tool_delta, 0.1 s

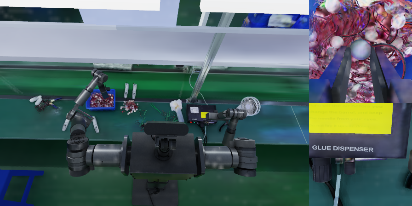R 474 1211 544, 0 95 30, 100 1 -4, 80. L -384 1217 747, 0 100 1, 45 1 -89, 14. Camera 1324, 2 87 49, 100 -2 0

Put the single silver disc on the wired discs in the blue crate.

R501497501 L478496521500499489496
